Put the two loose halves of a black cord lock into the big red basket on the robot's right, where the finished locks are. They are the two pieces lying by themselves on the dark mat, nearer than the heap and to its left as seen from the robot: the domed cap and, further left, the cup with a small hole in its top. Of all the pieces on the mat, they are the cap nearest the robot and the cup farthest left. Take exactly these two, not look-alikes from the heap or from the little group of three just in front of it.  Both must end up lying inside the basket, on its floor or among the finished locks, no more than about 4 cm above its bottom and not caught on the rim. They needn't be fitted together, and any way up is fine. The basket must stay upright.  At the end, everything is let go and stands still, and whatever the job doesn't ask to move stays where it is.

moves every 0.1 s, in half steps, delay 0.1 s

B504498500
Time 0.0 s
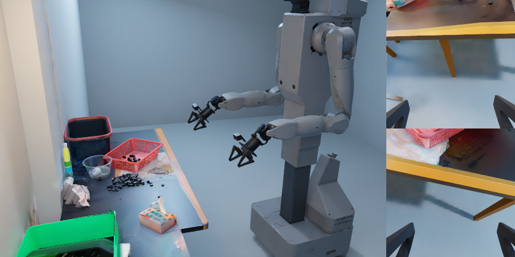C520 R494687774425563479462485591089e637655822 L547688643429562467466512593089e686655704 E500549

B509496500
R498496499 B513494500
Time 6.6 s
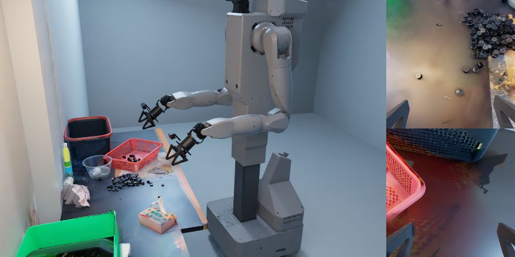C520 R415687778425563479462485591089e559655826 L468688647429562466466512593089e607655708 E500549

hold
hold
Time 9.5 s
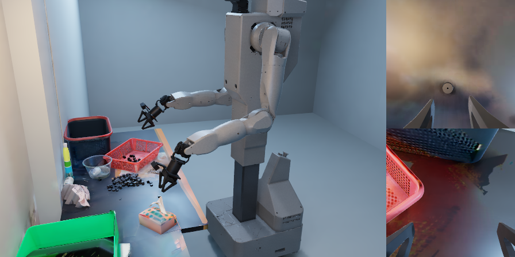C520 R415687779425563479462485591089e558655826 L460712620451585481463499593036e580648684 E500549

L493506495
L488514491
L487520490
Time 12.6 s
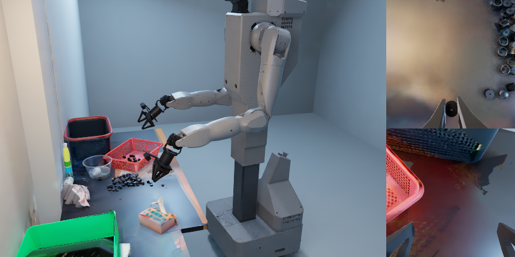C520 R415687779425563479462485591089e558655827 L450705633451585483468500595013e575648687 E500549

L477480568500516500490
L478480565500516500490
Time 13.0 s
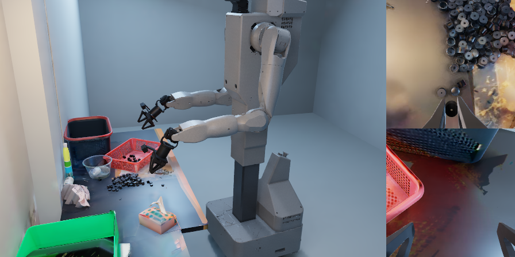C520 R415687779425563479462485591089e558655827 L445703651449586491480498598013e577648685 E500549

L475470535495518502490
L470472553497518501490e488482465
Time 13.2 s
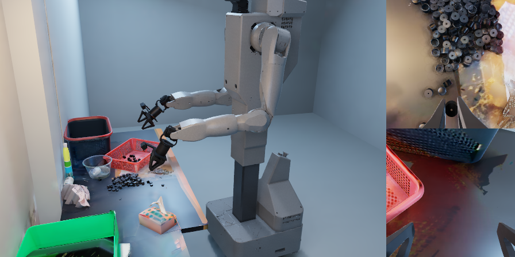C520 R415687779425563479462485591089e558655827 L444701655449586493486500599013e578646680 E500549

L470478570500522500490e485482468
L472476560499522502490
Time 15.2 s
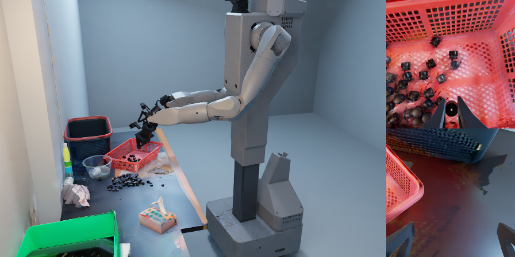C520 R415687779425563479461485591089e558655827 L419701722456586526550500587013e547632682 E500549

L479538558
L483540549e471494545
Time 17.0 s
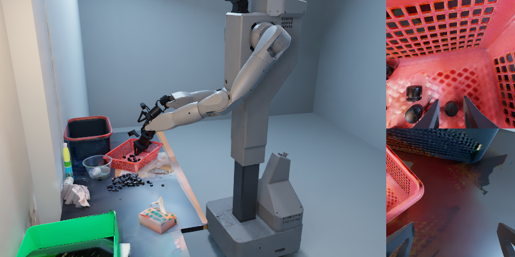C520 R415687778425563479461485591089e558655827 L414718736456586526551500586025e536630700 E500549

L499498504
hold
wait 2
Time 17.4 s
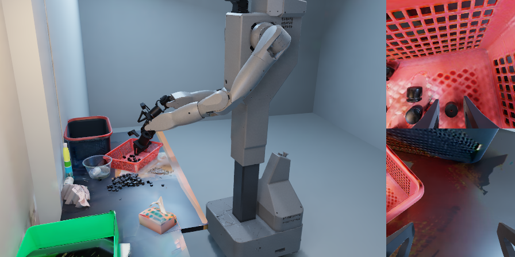C520 R415687779425563479461485591089e558655827 L414718737456586526551500586026e536630700 E500549

hold
hold
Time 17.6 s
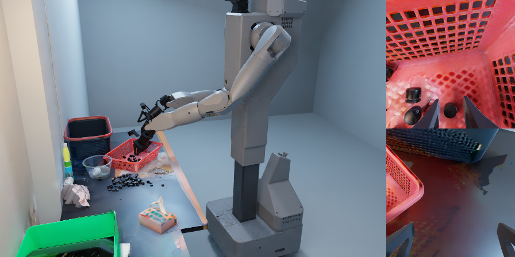C520 R415687779425563479461485591089e558655827 L414718737456586527551500586026e536630700 E500549

L501492498
L501486496
L502474494
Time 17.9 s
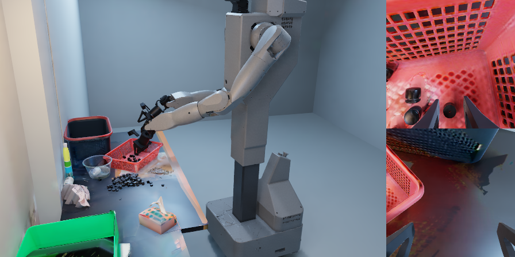C520 R415687779425563479461485591089e558655827 L413717738456585527551499586026e536630700 E500549

L505468487
L512456470500500500511
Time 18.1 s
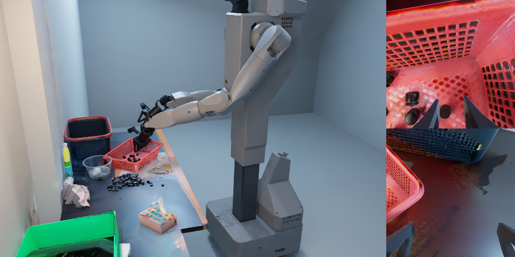C520 R415687779425563479461485591089e558655827 L413713739455585528552499586026e537630698 E500549

L516446459500498500511
L524448451500496500506
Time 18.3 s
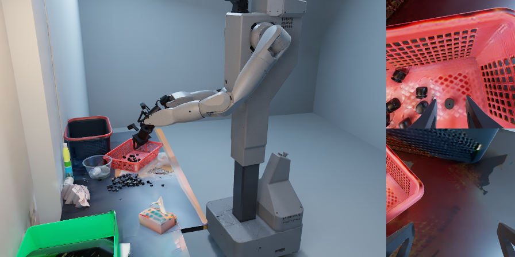C520 R415687779425563479461485591089e558655827 L414707737455585528552499586032e539631694 E500549

L529454445
L535466441498492499500
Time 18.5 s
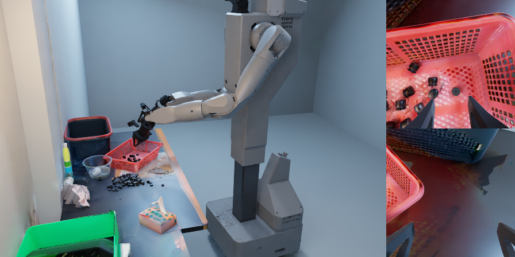C520 R415687779425563479461485591089e558655827 L415701733455585527551499586035e542631688 E500549

L537472435498488499500
L542484433500484500500
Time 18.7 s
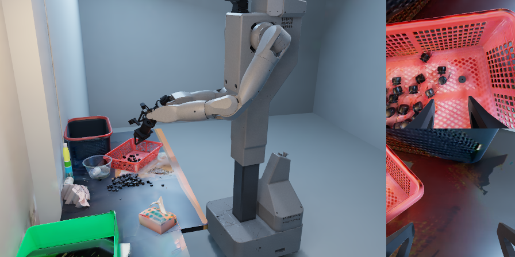C520 R415687779425563479461485591089e558655827 L418696727453585526548500588035e546632683 E500549

L544492434501484498500e552510450
L546504432499482497500e553510454
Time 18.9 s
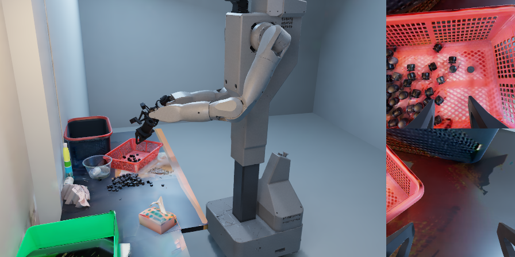C520 R415687779425563479461485591089e558655827 L421693721451584523543500590035e551634678 E500549

L546506428499482497500
L542504426500480500500
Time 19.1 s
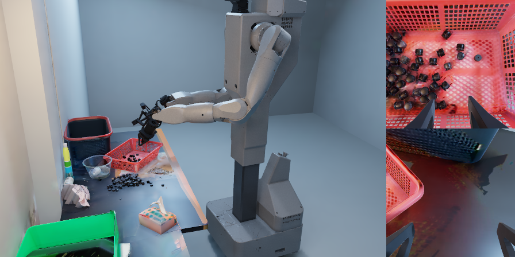C520 R415687779425563479461485591089e558655827 L425693714451585520537500593035e555635674 E500549

L546512434501480498500
L549520438499478497500
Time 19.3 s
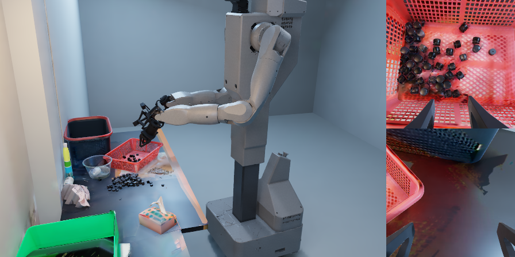C520 R415687779425563479461485591089e558655827 L427692706449584516530500595035e561636672 E500549

L548520439499478497500
L547520441501478498500e551508475
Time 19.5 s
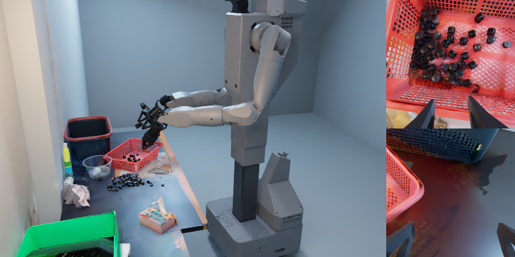C520 R415687779425563479461485591089e558655827 L431693700448584512522500598035e566638672 E500549

L547520437501478498500e549502470
L546520428499478497500
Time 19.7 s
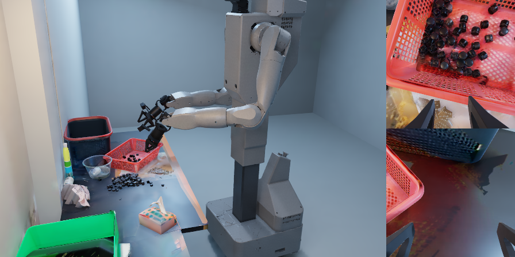C520 R415687779425563479461485591089e558655827 L436695695448585508514499599035e571640671 E500549

L538512422497476501500
L543524440501478498500
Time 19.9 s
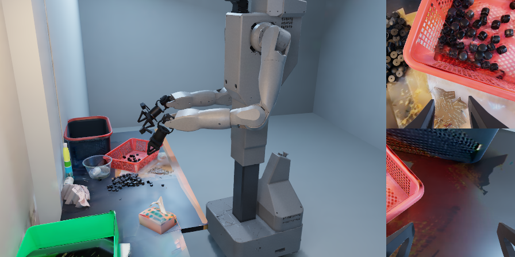C520 R415687779425563479461485591089e558655827 L439695686447585503505500600035e575640669 E500549

L549532448501480496500e543500478
L546530443501480498500e541494469
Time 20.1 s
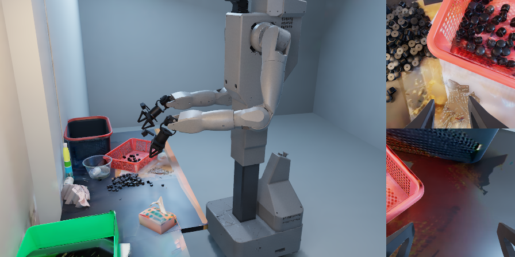C520 R415687778425563479461485591089e558655827 L442697681447585499497500600035e579641668 E500549

L544524429498482499500
L537518418497480501500
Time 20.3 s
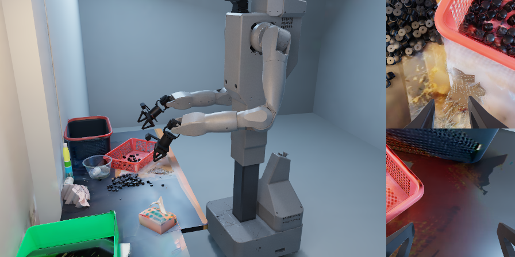C520 R415687779425563479462485591089e558655827 L447700676448585497491499600035e582641666 E500549

L541526435500482500500
L545534442501484498500e533490472
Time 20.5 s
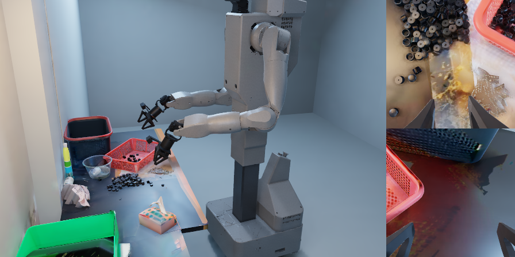C520 R415687779425563479462485591089e558655827 L449700667447584492484500599035e586641664 E500549

L546538445500486496500e531484465
L541528435499492497500
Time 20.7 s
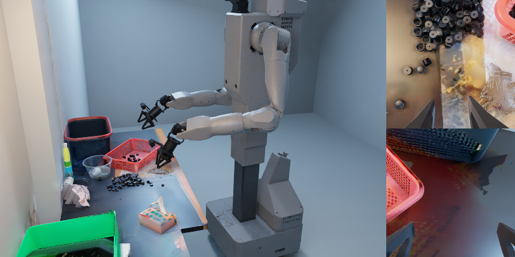C520 R415687779425563479462485591089e558655827 L453704664448585491479498598035e589640663 E500549

L531518428496492500500
L525514448
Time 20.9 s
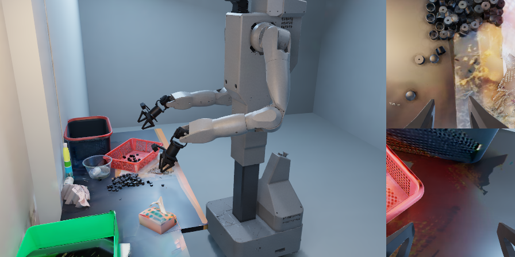C520 R415687779425563479462485591089e558655827 L457706658449585488476499597035e591639660 E500549

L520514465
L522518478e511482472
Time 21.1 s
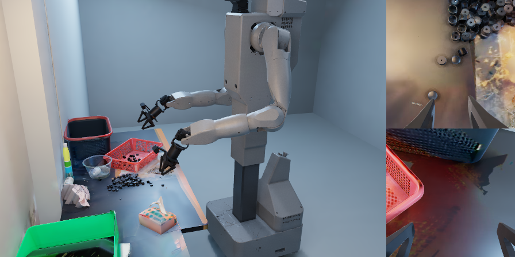C520 R415687779425563479462485591089e558655827 L458706651448584486475500597035e593637657 E500549

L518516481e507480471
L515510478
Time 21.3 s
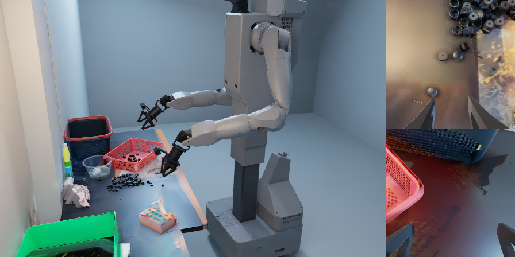C520 R415687779425563479462485591089e558655827 L460709653449585488476499597035e593636656 E500549

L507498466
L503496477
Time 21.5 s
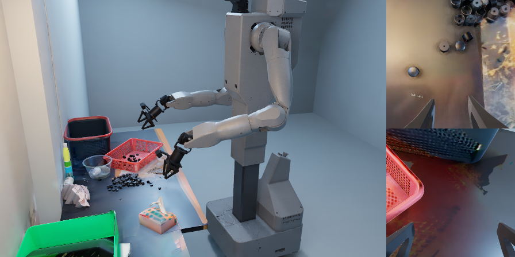C520 R415687779425563479462485591089e558655827 L462710650449585488475499597035e594635654 E500549

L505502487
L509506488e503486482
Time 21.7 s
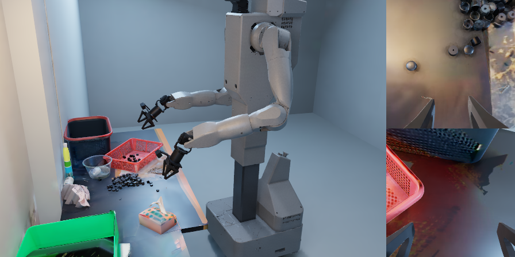C520 R415687779425563479462485591089e558655827 L462710648449585487475500597035e594634653 E500549

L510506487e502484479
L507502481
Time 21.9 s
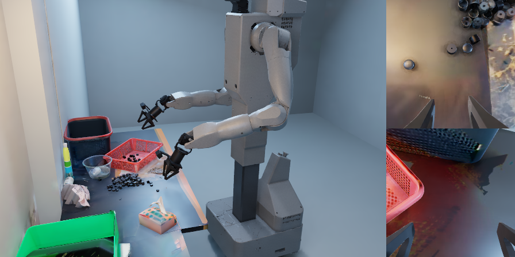C520 R415687779425563479462485591089e558655827 L463711649449585488476499597035e595634652 E500549

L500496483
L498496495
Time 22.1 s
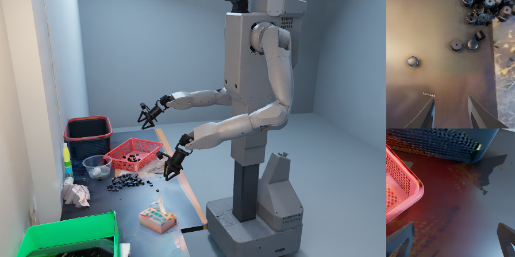C520 R415687779425563479462485591089e558655827 L463711647449585487475500597035e595633651 E500549

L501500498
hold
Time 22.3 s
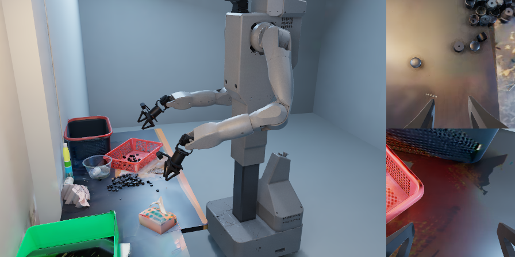C520 R415687779425563479462485591089e558655827 L463711647449585487475500597035e595633651 E500549

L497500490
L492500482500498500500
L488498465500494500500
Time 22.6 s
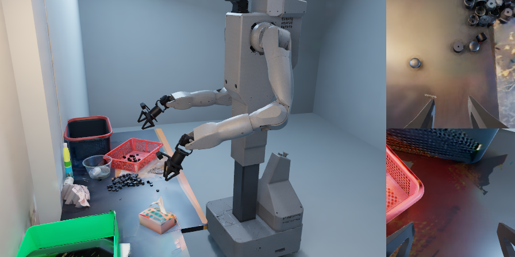C520 R415687779425563479462485591089e558655827 L463711646449585488475499597035e594633650 E500549

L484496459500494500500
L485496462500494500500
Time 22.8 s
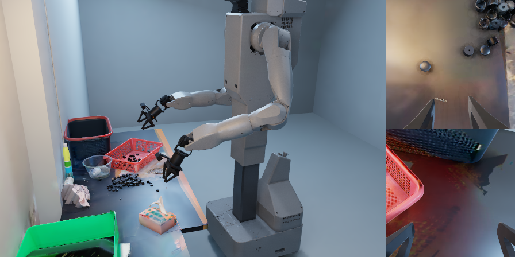C520 R415687779425563479462485591089e558655827 L462711642450585486473500596035e593632650 E500549

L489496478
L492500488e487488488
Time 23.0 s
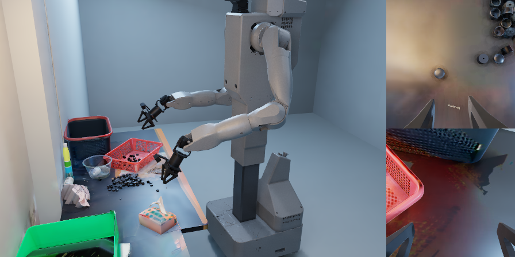C520 R415687779425563479462485591089e558655827 L461710637450585484471501596035e592631649 E500549

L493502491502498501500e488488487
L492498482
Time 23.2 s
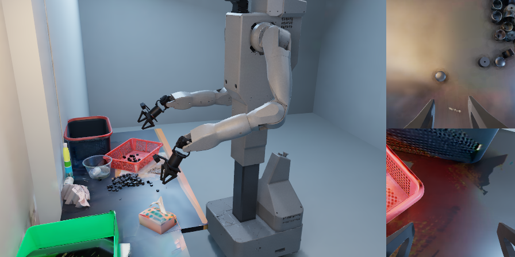C520 R415687778425563479461485591089e558655827 L460711638450585485471499596035e591631649 E500549

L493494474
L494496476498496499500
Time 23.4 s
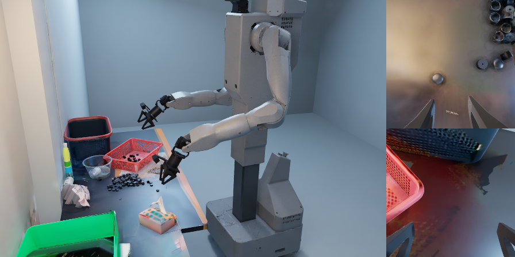C520 R415687779425563479462485591089e558655827 L459711637450585486471499596035e590630648 E500549

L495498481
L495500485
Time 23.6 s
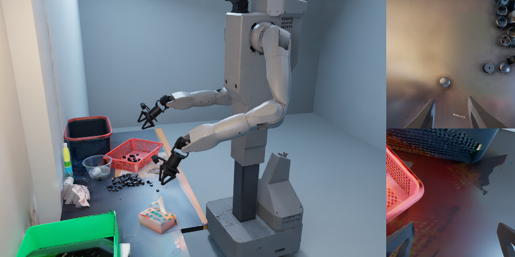C520 R415687779425563479462485591089e558655827 L459711635450585485470499595035e589630648 E500549

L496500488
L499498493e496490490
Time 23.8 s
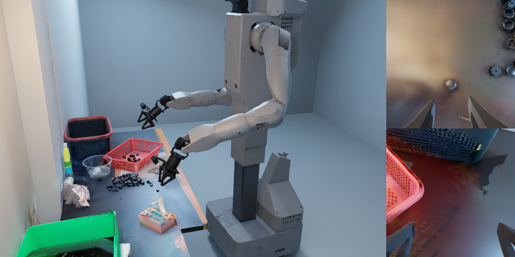C520 R415687779425563479462485591089e558655827 L459711633450585484469500595035e589629648 E500549

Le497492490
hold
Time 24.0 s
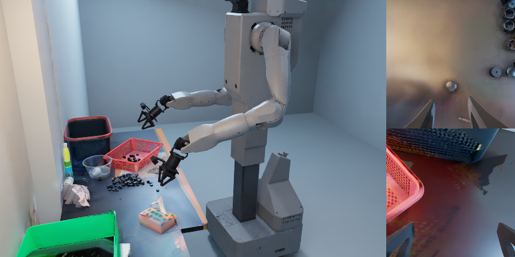C520 R415687779425563479462485591089e558655827 L458711634450585485469499595035e588629647 E500549

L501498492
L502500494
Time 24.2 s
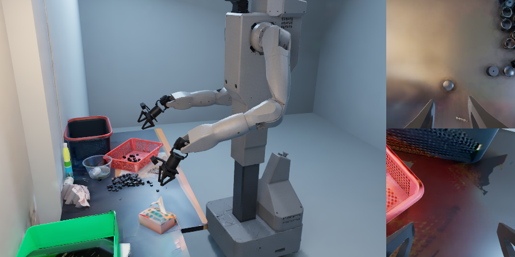C520 R415687779425563479462485591089e558655827 L458711634450585485469499595035e588629647 E500549

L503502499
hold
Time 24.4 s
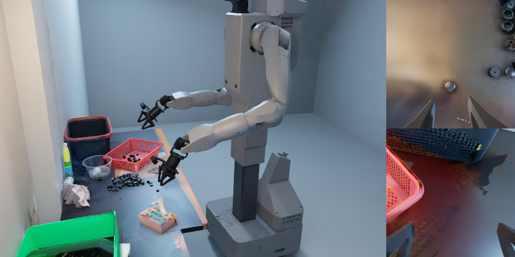C520 R415687779425563479462485591089e558655827 L458711633450585485469499595035e588629647 E500549

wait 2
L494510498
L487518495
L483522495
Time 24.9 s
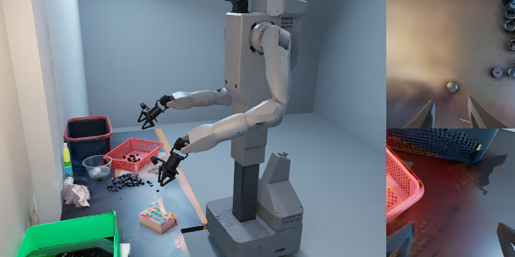C520 R415687779425563479462485591089e558655827 L458712632450585483469500595035e587629647 E500549

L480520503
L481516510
